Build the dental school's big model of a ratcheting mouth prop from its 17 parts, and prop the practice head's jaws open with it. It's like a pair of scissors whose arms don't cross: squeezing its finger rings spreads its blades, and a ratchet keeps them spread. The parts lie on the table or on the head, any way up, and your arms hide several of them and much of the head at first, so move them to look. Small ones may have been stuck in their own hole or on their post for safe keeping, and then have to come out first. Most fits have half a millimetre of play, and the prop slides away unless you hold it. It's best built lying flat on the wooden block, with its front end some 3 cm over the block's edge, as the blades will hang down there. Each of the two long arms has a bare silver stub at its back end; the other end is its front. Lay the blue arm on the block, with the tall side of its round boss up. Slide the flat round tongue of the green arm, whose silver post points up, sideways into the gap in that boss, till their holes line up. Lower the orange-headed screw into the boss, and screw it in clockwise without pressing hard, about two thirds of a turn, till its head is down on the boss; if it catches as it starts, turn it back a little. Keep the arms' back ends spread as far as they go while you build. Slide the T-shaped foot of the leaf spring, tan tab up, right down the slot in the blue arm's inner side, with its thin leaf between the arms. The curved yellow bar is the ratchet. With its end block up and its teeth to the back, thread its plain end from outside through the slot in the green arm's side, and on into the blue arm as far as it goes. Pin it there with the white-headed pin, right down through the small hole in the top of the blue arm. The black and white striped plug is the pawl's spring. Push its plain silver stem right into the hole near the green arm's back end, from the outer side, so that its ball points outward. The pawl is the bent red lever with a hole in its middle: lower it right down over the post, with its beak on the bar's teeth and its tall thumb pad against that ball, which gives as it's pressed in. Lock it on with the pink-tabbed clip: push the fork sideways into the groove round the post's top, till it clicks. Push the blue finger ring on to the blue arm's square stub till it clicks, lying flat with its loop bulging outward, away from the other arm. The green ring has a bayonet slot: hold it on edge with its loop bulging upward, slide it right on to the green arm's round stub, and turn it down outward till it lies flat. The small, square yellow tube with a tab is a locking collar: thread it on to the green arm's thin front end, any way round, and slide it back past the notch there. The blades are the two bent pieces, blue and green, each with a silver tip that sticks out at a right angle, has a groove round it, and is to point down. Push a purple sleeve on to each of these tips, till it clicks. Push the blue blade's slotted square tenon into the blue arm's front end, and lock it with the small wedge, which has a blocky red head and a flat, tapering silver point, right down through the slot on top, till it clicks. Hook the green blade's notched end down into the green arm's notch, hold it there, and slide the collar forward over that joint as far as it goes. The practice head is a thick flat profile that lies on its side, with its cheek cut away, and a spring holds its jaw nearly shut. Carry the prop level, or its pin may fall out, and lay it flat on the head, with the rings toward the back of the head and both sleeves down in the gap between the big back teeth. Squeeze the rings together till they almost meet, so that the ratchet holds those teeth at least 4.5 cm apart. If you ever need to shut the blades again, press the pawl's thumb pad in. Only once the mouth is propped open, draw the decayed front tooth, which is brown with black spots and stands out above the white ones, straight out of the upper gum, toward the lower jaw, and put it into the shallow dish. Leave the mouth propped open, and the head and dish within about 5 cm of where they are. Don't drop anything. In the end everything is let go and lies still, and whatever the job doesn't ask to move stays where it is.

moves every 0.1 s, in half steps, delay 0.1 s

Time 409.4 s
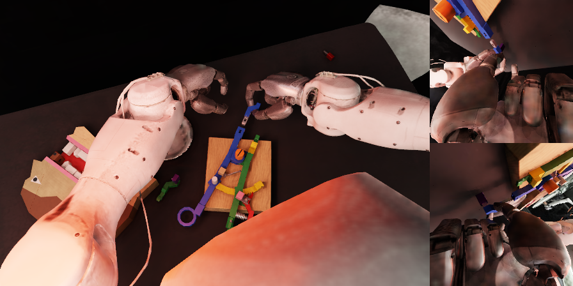C568 R524687349451586488519497402006e617613293 L506679352551586501497501600028e454617254

R497502492
R499504493
R499502497
hold
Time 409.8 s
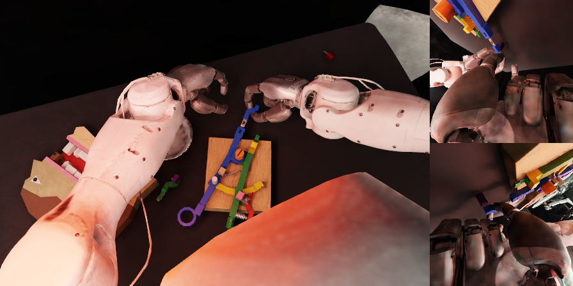C568 R523688348451586488519497402006e617613293 L506679352551586501497501600028e454617254

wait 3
R499500497
R498500495
R497500492
R499500493
